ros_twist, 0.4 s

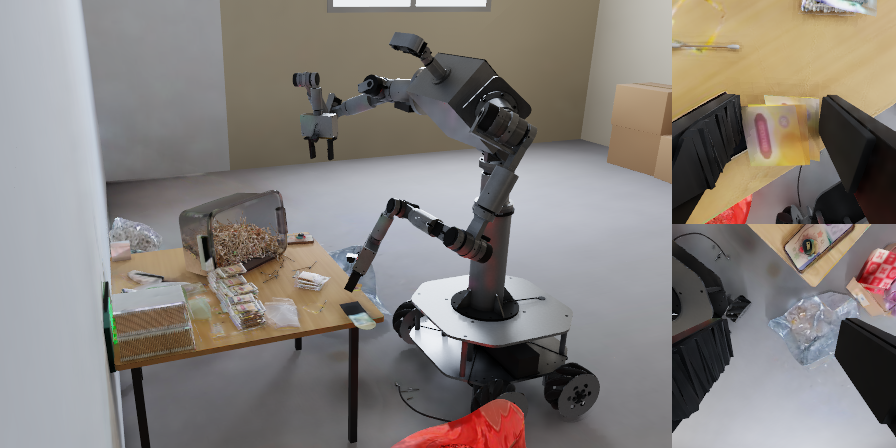R 247 -479 331, -8 1 -100, 64 -77 -6, 72. L 339 89 52, 36 -22 -91, -53 -85 0, 54. Camera 988 1742 901, -32 -88 -34, -94 34 0

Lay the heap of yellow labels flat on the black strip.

right_twist: {linear: {x: 0.000, y: 0.000, z: 0.000}, angular: {x: 0.00, y: 0.00, z: 0.00}}
right_gripper: {position: 0.071}
left_twist: {linear: {x: 0.053, y: 0.138, z: 0.006}, angular: {x: 0.01, y: 0.00, z: 0.94}}
left_gripper: {position: 0.051}
